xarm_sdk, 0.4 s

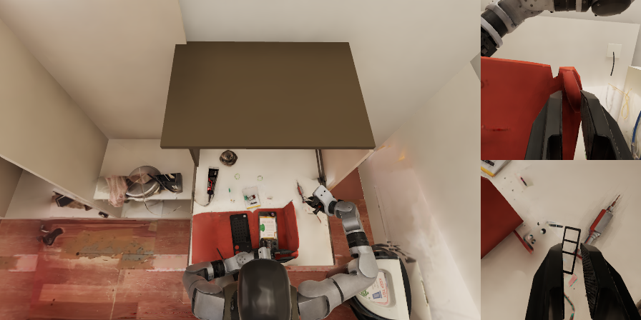R 338 -219 83, 45 56 -70, 75 -66 -5, 13. L 135 -129 108, 9 -97 24, -99 -7 8, 12. Camera 56 59 1055, 43 -1 -90, -1 -100 1
right.set_servo_cartesian([338.2, -219.3, 82.8, -176.0, -45.5, 45.5])
right.set_gripper_position(134)
left.set_servo_cartesian([134.6, -128.8, 108.0, 18.7, -75.2, 76.0])
left.set_gripper_position(122)

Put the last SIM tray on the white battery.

right.set_servo_cartesian([359.4, -221.7, 84.0, -176.4, -44.3, 44.6])
right.set_gripper_position(104)
left.set_servo_cartesian([131.5, -180.3, 97.4, 134.1, -84.1, -38.7])
left.set_gripper_position(0)
